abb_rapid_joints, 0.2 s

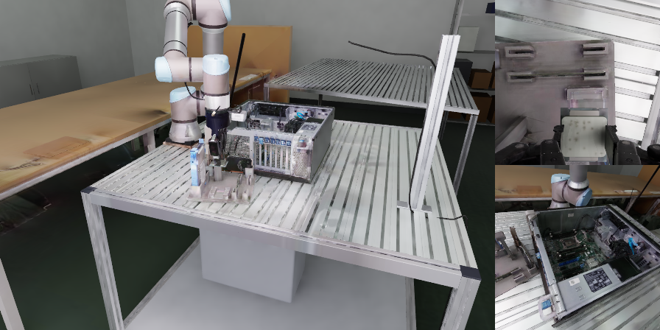R joints 28 -75 104 -119 -90 107, 380 -423 128, 0 1 -100, 21 -98 -1, 40. Camera 851 -1372 570, -33 85 -40, 93 37 0
MoveAbsJ [28.1,-75.3,103.8,-118.6,-89.8,106.6], vmax, fine, tool0;
g_MoveTo 40.3;

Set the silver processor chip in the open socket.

MoveAbsJ [30.2,-84.9,105.0,-110.6,-89.9,123.6], vmax, fine, tool0;
g_MoveTo 0.0;
